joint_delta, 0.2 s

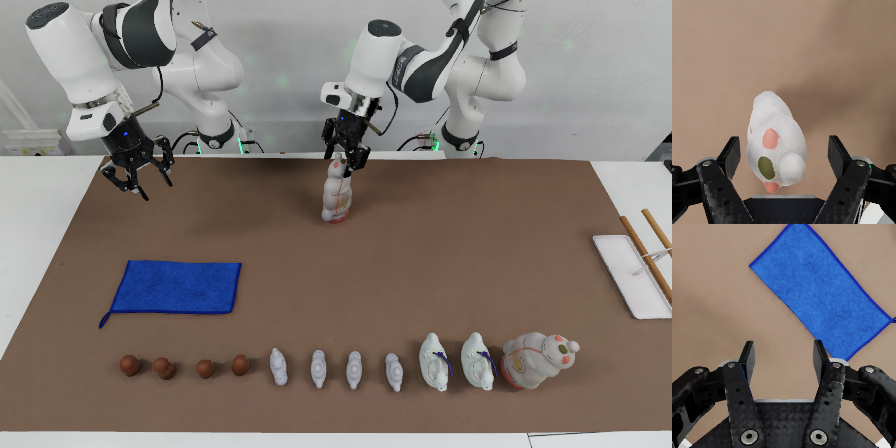R joints 5 -22 -8 -130 9 119 -50, 487 -407 261, 18 18 -97, 71 -71 -1, 54. L joints -29 -13 -29 -133 -11 140 9, 339 -16 182, 16 -26 -95, -80 -60 3, 77. Camera 1036 -40 875, -59 2 -80, 1 100 2

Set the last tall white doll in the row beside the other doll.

R500500500500500500500501 L508512487487527529467499
